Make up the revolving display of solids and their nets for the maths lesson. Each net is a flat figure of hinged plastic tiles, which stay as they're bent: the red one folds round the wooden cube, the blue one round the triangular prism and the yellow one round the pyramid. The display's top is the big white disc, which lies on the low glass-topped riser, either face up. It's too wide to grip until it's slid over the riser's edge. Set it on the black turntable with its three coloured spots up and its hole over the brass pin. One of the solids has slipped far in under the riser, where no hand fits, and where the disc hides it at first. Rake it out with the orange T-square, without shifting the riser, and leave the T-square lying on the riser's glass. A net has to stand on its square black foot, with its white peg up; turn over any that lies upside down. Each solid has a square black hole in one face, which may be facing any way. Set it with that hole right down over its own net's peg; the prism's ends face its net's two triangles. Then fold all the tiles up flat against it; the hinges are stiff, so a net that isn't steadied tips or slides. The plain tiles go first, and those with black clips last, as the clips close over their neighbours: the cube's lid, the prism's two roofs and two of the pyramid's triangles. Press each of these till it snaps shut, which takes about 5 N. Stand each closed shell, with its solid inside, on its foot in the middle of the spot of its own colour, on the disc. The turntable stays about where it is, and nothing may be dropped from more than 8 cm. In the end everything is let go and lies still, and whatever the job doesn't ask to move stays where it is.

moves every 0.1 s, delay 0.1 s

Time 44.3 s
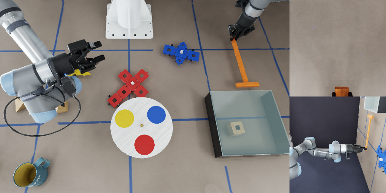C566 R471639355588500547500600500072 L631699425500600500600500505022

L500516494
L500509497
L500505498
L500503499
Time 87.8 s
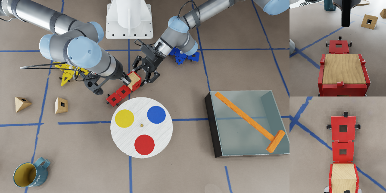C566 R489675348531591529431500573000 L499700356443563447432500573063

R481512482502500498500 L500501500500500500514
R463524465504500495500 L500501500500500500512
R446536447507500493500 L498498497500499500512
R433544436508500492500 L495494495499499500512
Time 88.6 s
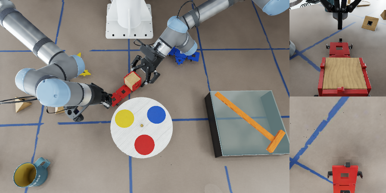C566 R470688329538584537431499572000 L498698355443562446431500573075

R482551485502500497500 L496493496
R493542495 L497496498
R498528500 L498497499
R500517501 L498497499
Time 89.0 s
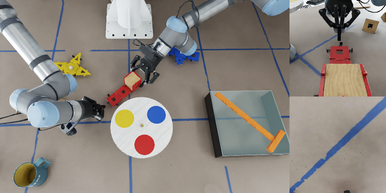C566 R464701323541582540431500572000 L497697354443562446431500573075

R500509501 L499498499
R500505500 L499498499
R499503500
hold
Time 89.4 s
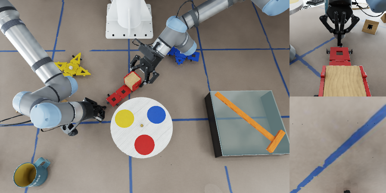C566 R464704324541582540431500572000 L497696353443562446431500573075

hold
hold
hold
hold
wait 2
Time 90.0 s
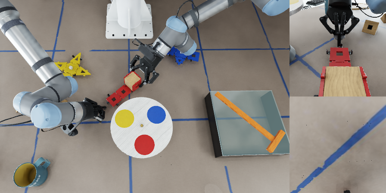C566 R464704324541582540431500572000 L497696353443562446431500573075

hold
hold
hold
R503500503 L500501501500499500460
R508499507 L500501500500499500460
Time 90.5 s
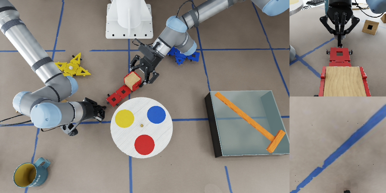C566 R464704324541582540431500572000 L497696353443562446431500573075

R513499512 L500501500500499500460
R518500517
R517491517 L500501501500500500460
R514480514 L500501501500500500460
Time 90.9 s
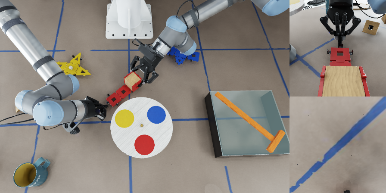C566 R466703326541582540431500572000 L497696353443561445431500572064

R512469512 L500501501500500500460
R511460511
R513455513
R515451513
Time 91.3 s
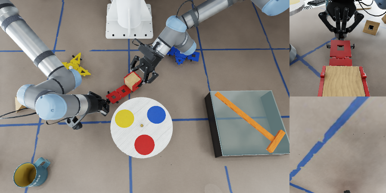C566 R469697329541582540431500572000 L497696353443561445430500572064

R519452518
R522454521
R525459525
R528463527
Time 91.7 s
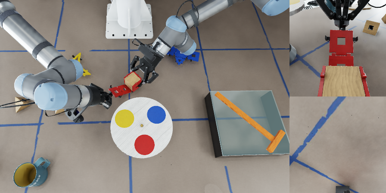C566 R473686332541582540431500572000 L497696353443561445430500572064

R531470531
R534475533
R533482533
R533487532
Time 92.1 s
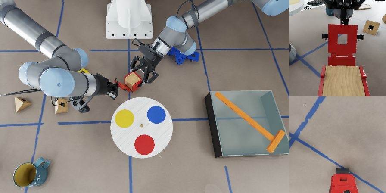C566 R480678339541582540431500572000 L497696353443561445430500572064

R531490529497500504500
R529491526493500508500
R528495524488500512500
R526499523485499516500
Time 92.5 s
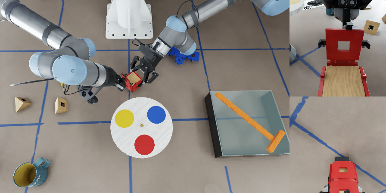C566 R487675346539584538431499573000 L497696353443561445430500572064

R525504523483499518500
R523508522482499519500
R521511520482499518500
R519514518482499518500
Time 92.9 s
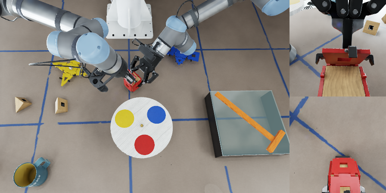C566 R492677351526593526431499572000 L497696353443561445430500572064

R516516515483499516500
R514517513485500515500
R511514510489500511500
R509511508493500507500
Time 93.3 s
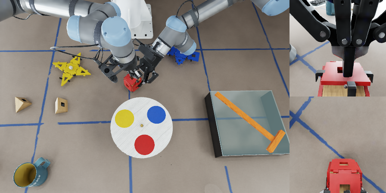C566 R496681354512598512431499572000 L497696353443561445430500572064

R507508505496500504500
R505507503
R504505502
R503503502
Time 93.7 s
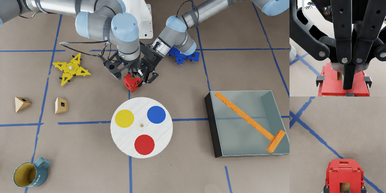C566 R497683355507599508431499572000 L497696353443561445430500572064

R503502502
R503501502
R503501502
R503500502
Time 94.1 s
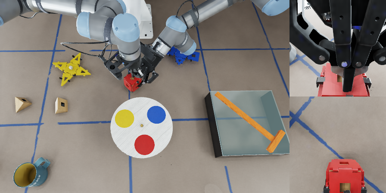C566 R497684356507599508431499572000 L497696353443561445430500572064

hold
hold
hold
hold
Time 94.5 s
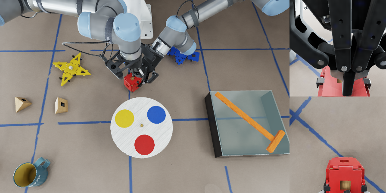C566 R498684356507599508431500572000 L497696353443561445430500572064

hold
hold
hold
hold
hold
R499500499
R499501499
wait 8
R500502500
hold
hold
hold
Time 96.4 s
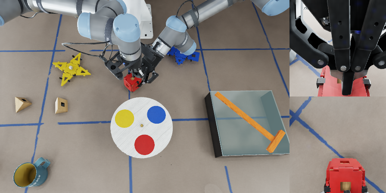C566 R498684356507599508431500572000 L497696353443561445430500572064

hold
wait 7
R500493501500500500540 L500500500500501500525
R500486501500500500540 L500500500500501500525
R500477501496500504540 L511489511500501500525
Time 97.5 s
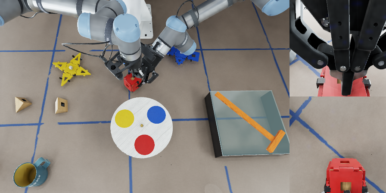C566 R498684356507599508431499572000 L497696353443561445430500572064

R501469501492500508540 L522477522500500499525
R502473500492500508540 L536471538502500498522
R504479502493499506540 L546468551503501496505
R503486502496499504540 L556474565506501493500
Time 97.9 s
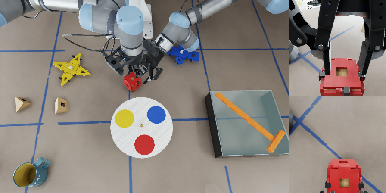C566 R497679356502600503431499573040 L501693358443562446431500572088

R503491502498499502540 L562480576509502491500
R503494502499500501534 L550487561507501492500
R503496502499500500519 L535491543505501494500
R503497501500500500508 L520494524503501497500
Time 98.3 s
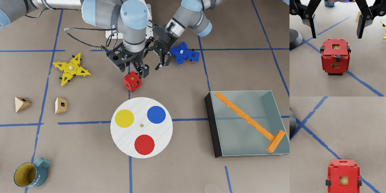C566 R497677356499600501431499572080 L514688374447569450432500573088

R503498501500500499507 L510496511
R502499500 L505497505
L502498502
L501498501
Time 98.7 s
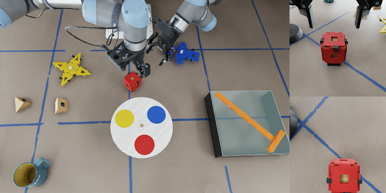C566 R498676356499600500431499572088 L518687379448571452432500573088

hold
hold
R498501499
R498501499
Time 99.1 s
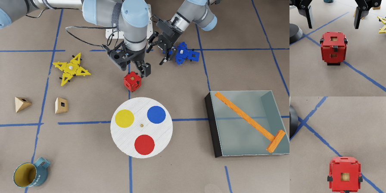C566 R498676356500600501431500572088 L518687379448571452432500574088

R497501499
R498501499
hold
hold
hold
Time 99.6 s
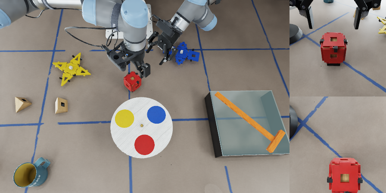C566 R498676356500600501431500572088 L518687379448571452432500574088

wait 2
R494512494
R488524489500501500500
R488536488
R490543490
R494541494
R497537497
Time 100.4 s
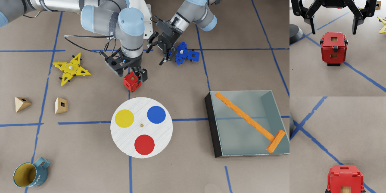C566 R495683353500600500431500573088 L518687379448571452432500573088

R499527500
R500518501
R500510502
R500505502
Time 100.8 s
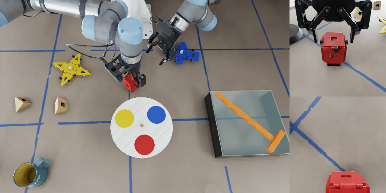C566 R494690352500600500432500573088 L518687379448571452432500573088

R500502502
hold
hold
hold
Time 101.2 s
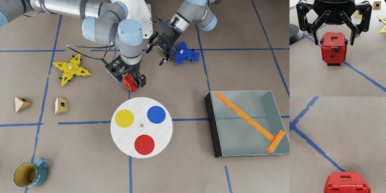C566 R494691353500600501432500573088 L518687379448571452432500573088

hold
hold
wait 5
R500500499500500500460
R500500499500500500460
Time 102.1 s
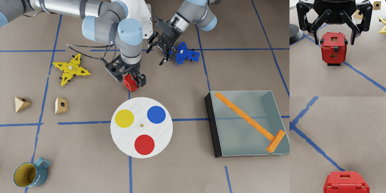C566 R494691353500600501432500573088 L518687379448571452432500573088

R500500499500500500460
hold
R500501499500500500460
R500501499500500500460
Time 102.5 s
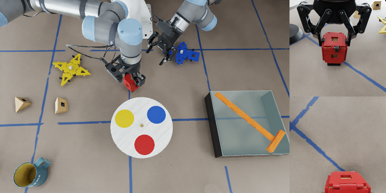C566 R494691353500600501432500573070 L518687379448571452432500573088

R501482499500500500460
R501464499499500500460
R502443492499496500490
R505427485500491500490
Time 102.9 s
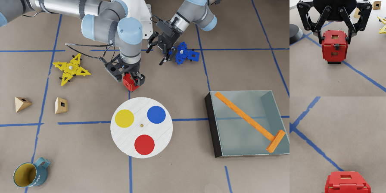C566 R494688353500600501432499573070 L518687379448571452432500573088

R507417474500483500490
R509411465500478500490
R511413456500473500490
R512416450500471500490
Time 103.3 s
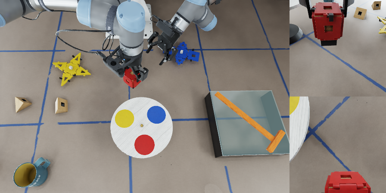C566 R495670347499600501424499564070 L518687379448571452432500573088

R514428440500470499490
R516440431500469500490
R518457421500469500490
R520471413500469500490
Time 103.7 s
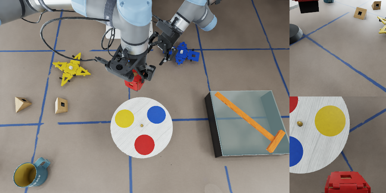C566 R498652333499600501410499544070 L518687379448571452432500573088

R521482406500469500490
R522489401500469499490
R522493398500469499490
R522494395500469499490
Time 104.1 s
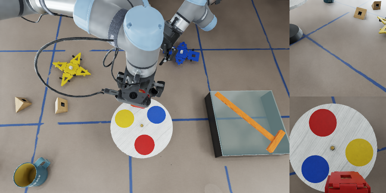C566 R503647311499600501402499519070 L518687379448571452432500573088

R517495420500476499490
R512496446500484500490
R507496470499491500490
R504497485499495500490
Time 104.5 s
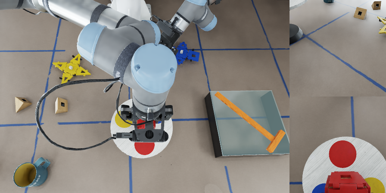C566 R507647291500600501400500498070 L518687379448571452432500573088

R503497493
R502498497
R501498498
hold
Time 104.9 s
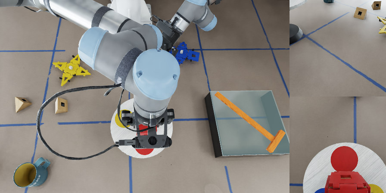C566 R508646288499600500400499495070 L518687379448571452432500573088

hold
hold
hold
hold
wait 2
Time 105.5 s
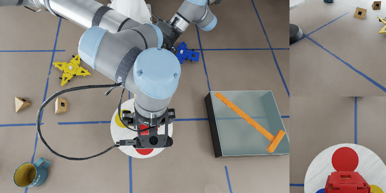C566 R508646288500600500400500494070 L518687379448571452432500573088

R499502501
R499502501
R499502501
R499502501
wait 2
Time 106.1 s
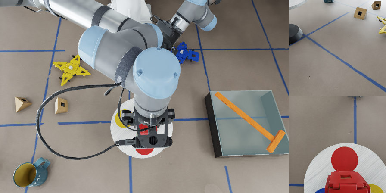C566 R508646288500600500400500495070 L518687379448571452432500573088

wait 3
R501502489
R500505478
R500507467
R501504458
R500508465
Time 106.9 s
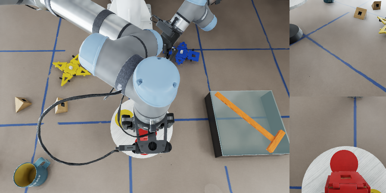C566 R508648284499600500400499495070 L518687379448571452432500573088

R500512475
R500513485
R500514492
R501509495
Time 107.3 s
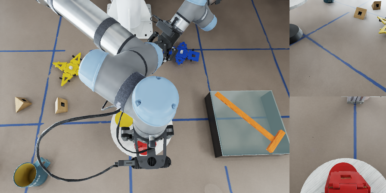C566 R507652278499600500400499495070 L518687379448571452432500573088

R502505497
R503502499
R503500499
R503498499
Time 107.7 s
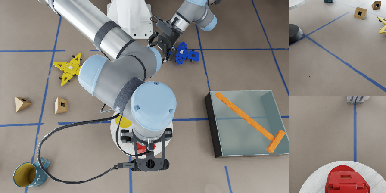C566 R507654277499600500400499495070 L518687379448571452432500573088

R503498499
R502497500
R502498500
hold
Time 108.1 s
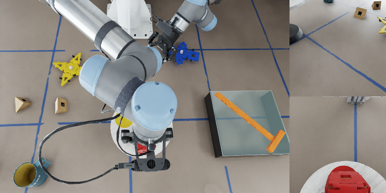C566 R508654277500600500400500495070 L518687379448571452432500573088

hold
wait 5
R499501500501500500519
R499500500501500500518
R499501500501500500518
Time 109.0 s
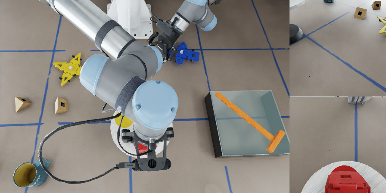C566 R508654277500600500400500495070 L518687379448571452432500573088

R499500499500500500518
R499480499500500500515
R499461499
R493450505500499500500
